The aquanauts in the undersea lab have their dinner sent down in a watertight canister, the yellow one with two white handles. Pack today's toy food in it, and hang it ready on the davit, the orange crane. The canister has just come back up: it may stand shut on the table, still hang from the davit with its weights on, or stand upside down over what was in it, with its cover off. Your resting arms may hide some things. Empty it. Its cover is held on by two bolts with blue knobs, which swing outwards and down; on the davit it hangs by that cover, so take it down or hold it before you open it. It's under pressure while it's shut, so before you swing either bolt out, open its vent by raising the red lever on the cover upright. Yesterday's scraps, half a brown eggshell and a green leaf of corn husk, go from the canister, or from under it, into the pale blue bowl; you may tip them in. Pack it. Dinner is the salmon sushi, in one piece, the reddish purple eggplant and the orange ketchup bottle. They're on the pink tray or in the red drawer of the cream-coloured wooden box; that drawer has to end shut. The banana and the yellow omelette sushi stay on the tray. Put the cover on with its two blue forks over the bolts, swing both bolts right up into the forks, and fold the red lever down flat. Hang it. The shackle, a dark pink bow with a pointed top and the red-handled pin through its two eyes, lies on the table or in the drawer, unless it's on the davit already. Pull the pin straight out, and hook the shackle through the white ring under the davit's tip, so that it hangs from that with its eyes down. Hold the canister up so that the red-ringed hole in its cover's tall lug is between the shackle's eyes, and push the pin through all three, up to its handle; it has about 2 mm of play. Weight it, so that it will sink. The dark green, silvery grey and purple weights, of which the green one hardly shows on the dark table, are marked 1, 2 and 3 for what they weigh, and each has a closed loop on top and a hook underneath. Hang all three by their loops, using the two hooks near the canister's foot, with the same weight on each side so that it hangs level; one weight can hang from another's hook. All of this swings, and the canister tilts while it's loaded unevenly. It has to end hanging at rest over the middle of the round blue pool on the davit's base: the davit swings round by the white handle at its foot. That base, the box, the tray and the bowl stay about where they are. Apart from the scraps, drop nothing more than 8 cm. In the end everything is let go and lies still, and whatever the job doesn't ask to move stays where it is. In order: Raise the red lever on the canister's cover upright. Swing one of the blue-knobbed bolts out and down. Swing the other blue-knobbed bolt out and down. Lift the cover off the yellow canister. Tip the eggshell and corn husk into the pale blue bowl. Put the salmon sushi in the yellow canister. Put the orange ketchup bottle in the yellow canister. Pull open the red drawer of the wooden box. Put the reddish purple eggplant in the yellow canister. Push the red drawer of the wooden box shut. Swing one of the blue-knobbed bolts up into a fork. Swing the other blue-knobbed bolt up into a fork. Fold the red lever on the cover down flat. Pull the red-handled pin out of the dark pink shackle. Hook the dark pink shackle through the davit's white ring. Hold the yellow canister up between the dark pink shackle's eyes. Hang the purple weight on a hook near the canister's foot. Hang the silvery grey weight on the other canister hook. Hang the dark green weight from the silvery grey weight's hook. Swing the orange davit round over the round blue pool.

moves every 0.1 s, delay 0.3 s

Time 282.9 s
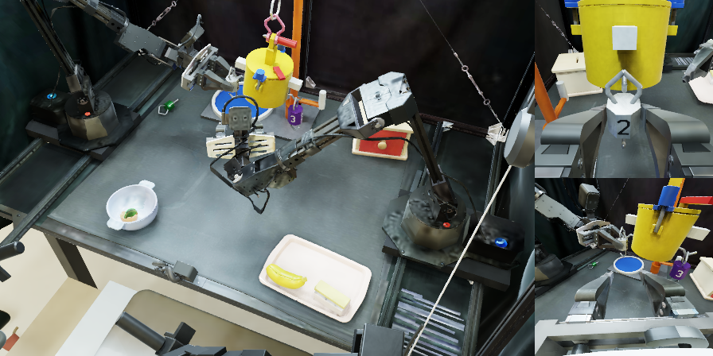C548 R481688471490508599600500510050 L480685500590520461539500592030

L505509497
L504508497
L503505497
L504503497
L505502496
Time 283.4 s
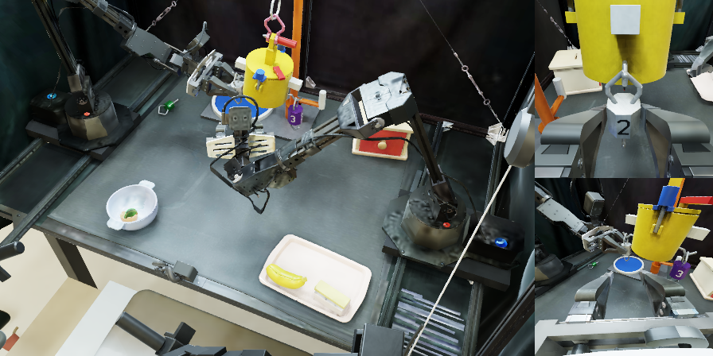C548 R481688471490508599600500510050 L483689499590520462539500592030

L506503496
L507503495
L505502496
L502500497
hold
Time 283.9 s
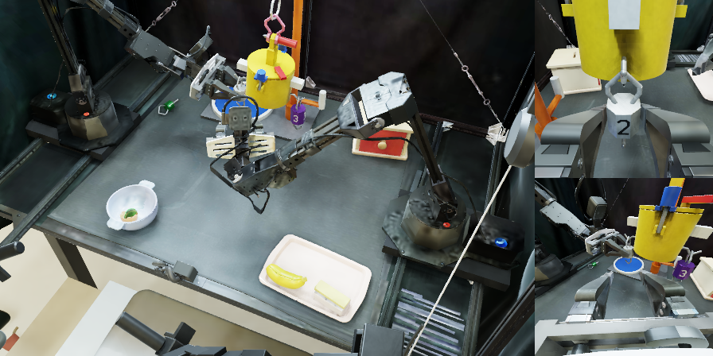C548 R481688471490508599600500510050 L485691498590520462539500592030

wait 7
L500499500500500499521
L500500500500500499521
L500500500500500500517
hold
hold
